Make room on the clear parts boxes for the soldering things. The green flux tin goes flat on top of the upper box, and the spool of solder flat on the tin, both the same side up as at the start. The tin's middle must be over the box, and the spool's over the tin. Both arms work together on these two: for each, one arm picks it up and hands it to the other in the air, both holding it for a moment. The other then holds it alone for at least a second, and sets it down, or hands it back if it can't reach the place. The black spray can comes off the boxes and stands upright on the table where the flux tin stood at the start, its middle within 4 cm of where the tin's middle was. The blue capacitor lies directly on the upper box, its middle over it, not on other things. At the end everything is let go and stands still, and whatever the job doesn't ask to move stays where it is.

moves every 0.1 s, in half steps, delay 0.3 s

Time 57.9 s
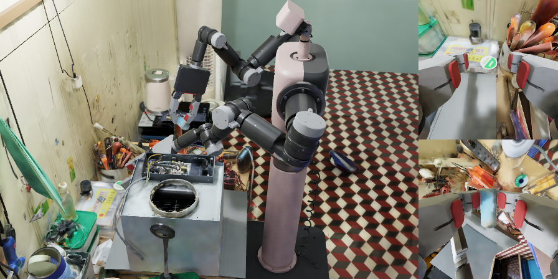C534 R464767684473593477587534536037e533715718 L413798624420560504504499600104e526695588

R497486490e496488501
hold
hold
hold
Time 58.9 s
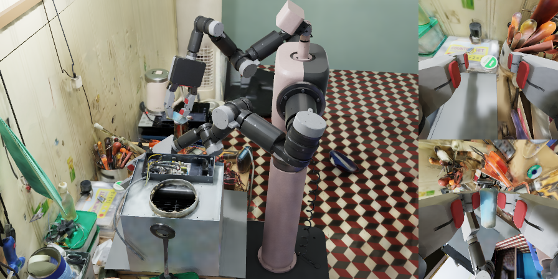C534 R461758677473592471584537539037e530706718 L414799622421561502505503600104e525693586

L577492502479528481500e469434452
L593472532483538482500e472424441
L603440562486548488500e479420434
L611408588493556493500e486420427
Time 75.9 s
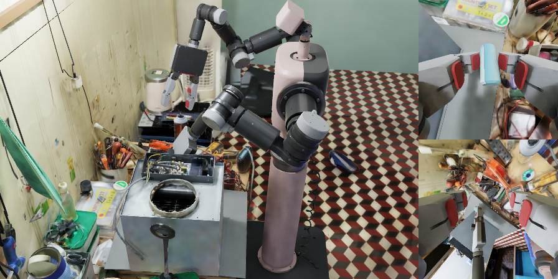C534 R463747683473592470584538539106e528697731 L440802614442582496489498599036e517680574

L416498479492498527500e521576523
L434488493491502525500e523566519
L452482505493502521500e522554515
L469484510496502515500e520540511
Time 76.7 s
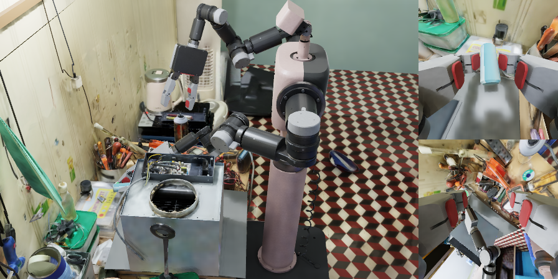C534 R463747683473592470584538539106e528697731 L409800607419556485484502599036e523707582

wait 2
L490510497502502500500e497510494
L466534489504504499500e498540482
L455550480504506499500e503566475
L471544482504506499500e503550479
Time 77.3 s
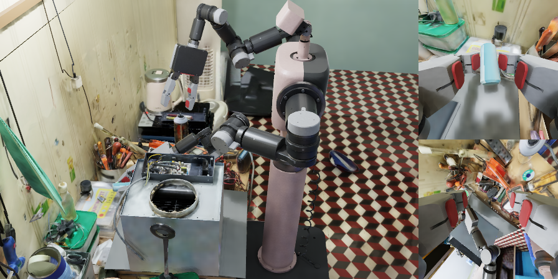C534 R463747683473592470584538539106e528697731 L409801608418556487486502599036e524710581

L489518491e499516490
L497502496
hold
hold
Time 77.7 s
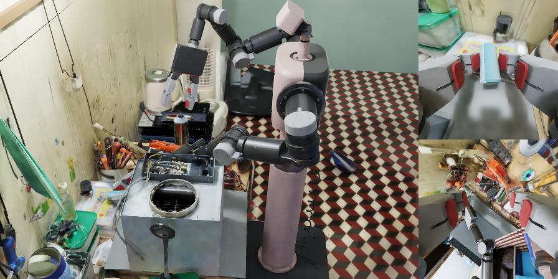C534 R463747683473592470584538539106e528697731 L402809604418557491489500599036e524718578

hold
hold
hold
hold
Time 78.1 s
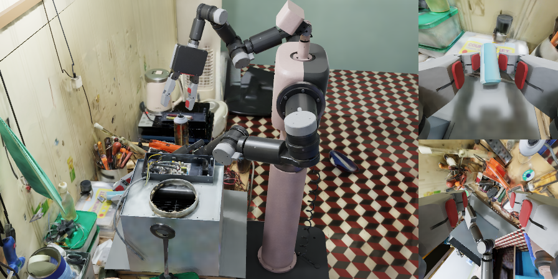C534 R463747683473592470584538539106e528697731 L402809604418557491489500599036e523718578

L500498502500500500524
L500498500500500502524
L506490499500500500507
L512480502
L513474504
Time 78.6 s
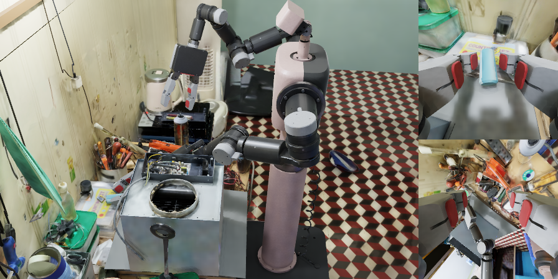C534 R463747683473592470584538539106e528697731 L402809604418556491489499599055e523715578

L514474502e480460489
L514474502e480466485
L517478504
L517478506
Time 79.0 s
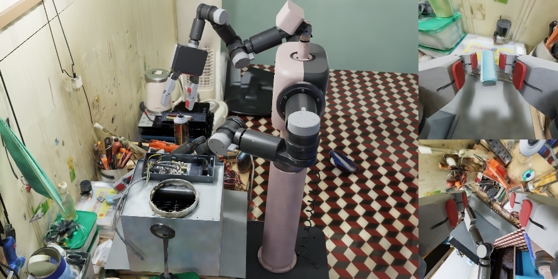C534 R463747683473592470584538539106e528697731 L406804605418557491490500599056e519707578

L519480503
L519480503
L519480505e490482487
L517482504e490490483
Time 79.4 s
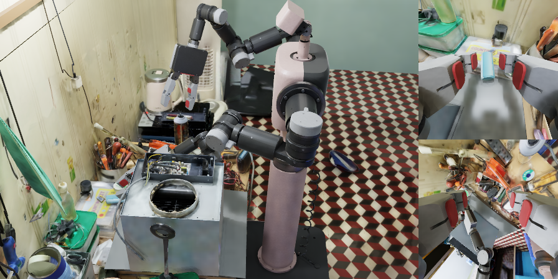C534 R463747683473592470584538539106e528697731 L410800605418557491489500599056e517700576

L508494503
hold
hold
hold
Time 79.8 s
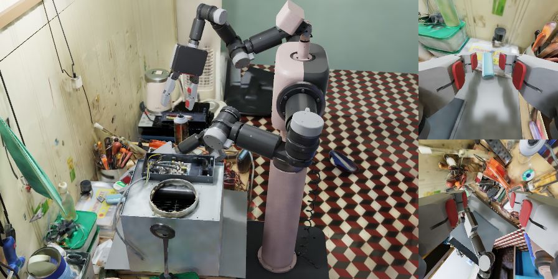C534 R463747683473592470584538539106e528697731 L413797606418557491489500599056e515697575

hold
R503516504504496497500e500504500
R510558513511488492500e500510500
R522606525516480486500e500520502
R536642540521474477500e502526500
R550660554523472475500e502526498
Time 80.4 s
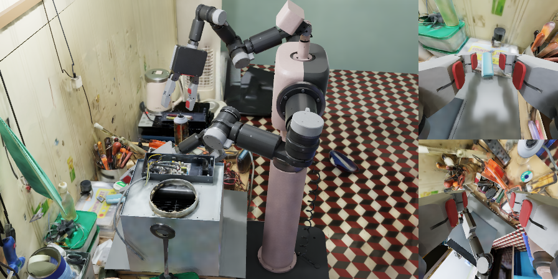C534 R464752684476593473583534545106e528698731 L412797606418557491489500599056e515697575

R560658567523472475500e502530502
R562642572521474475500e502522498
R553608563515480480500e502518498
R534564540509488489500e502512500
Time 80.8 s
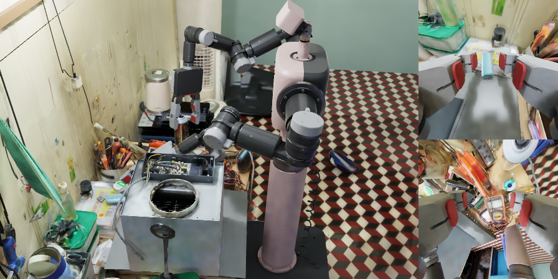C534 R474785695498599486574510566106e528703731 L412797606418557491489500599056e515697575

R514524516503496495500e502506500
R503504504
hold
hold
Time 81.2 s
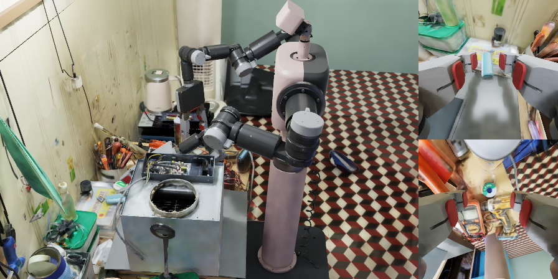C534 R482800704509599494568498574106e528706731 L412797606418557491489500599056e515697575

hold
R500500500500500500473
R500502500500500500473
hold
hold
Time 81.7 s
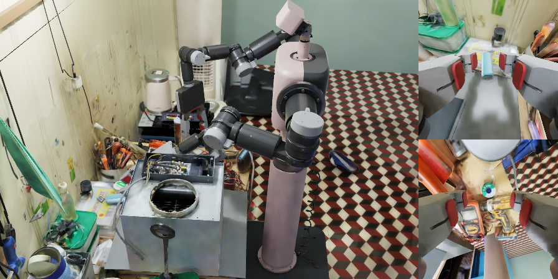C534 R482800704510599494568498574084e528706731 L412797606418557491489500599056e515697575

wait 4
R498538500500502502500e504520501
R496618503503504504500e518564498
R509670505503502504500e529590492
R520638501502500502500e528574496
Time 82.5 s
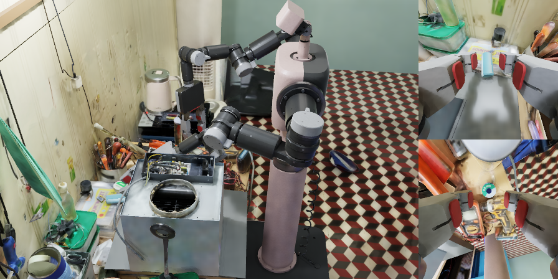C534 R481803703508599494568500573079e530710731 L412797606418557491489500599056e515697575

R516560500e514532498
R504510501
hold
hold
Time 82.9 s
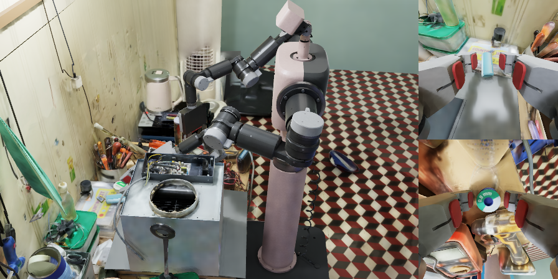C534 R483830705506600496569499573079e533721730 L412797606418557491489500599056e515697575

hold
R500500498500500500460 L500500500500500500540
R500500500500500500460 L502500500500500500540
R500500500500500500461 L500500500500500500522
R500500500500500500473 L500500500500500500511
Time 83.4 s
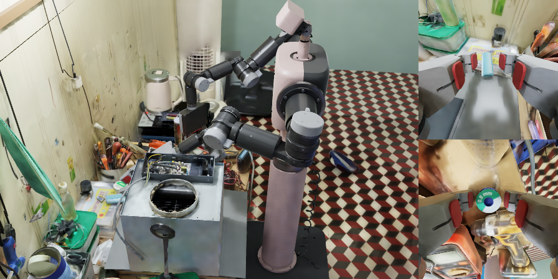C534 R483830704506600496569499573049e534721730 L412797606418557491489500599082e515697575

R500500500500500500477 L500500500500500502505
R500500500500500500484
R500500500500500500487
R500500500500500500487
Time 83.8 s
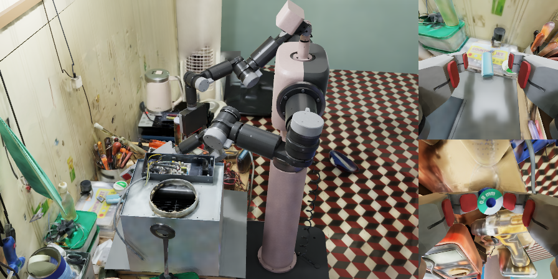C534 R483830704506600496569499573019e534721730 L412796606418556492489499599103e515697575

R500500500500500500487
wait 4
R500482498e501498504
R497438496e493484505
R493394495e487468506
R494374497e484456502
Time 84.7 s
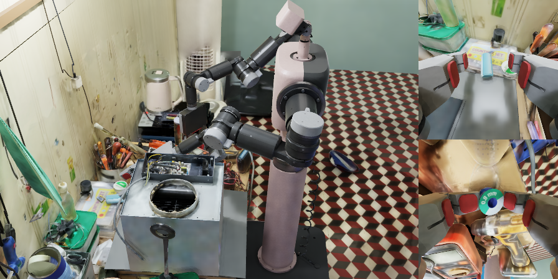C534 R483828704506600496569499573018e533720730 L412796606418556492489499599103e515697575

R496384503e486458502
R498424502e490470499
R498470500e495486497
R498494500
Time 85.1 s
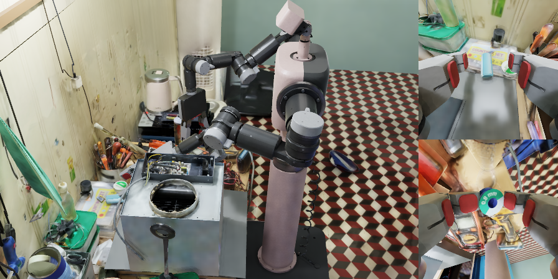C534 R483804704506600496569499573018e531715731 L412796606418556492489499599103e515697575

hold
hold
hold
R495496495498496502490e499496496
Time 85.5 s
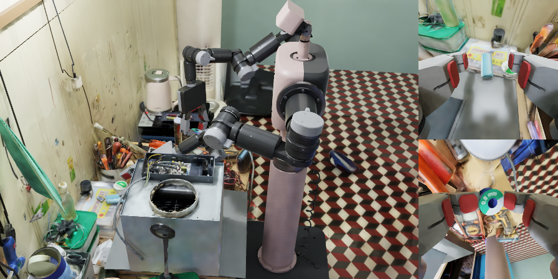C534 R482800704506600495569499572018e530712732 L412796606418556492489499599103e515697575

R479482481497484508490e499496496
R461462465494468517490e499496494
R447440449494454527490e499500494
R439424436493446535490e501502494
R438410430493440539490e501502492
R442396427496438541490e501498490
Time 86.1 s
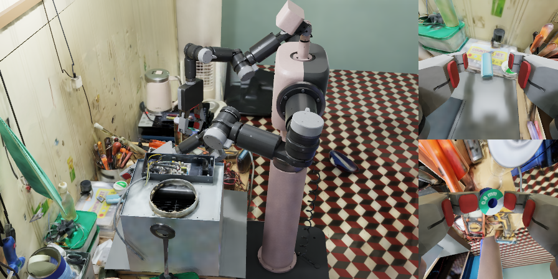C534 R475792697494600492550510586018e530712731 L412796606418556492489499599103e515697575

R447388426498440545490e501498490
R458386433498444545490e501502492
R472394441500450540490e501502494
R481408452501462536490e501500494
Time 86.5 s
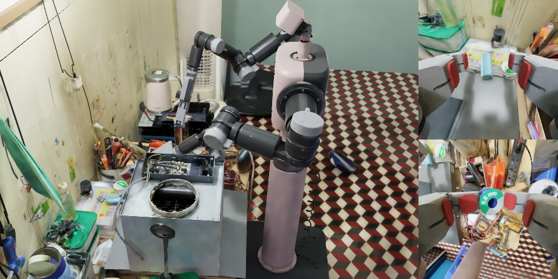C534 R461770682469593480499521598018e530713729 L412796606418556492489499599103e515697575

R489428465502472528490e499500496
R495458480502484516490e499498496
R497484494501494506490e500500498
hold
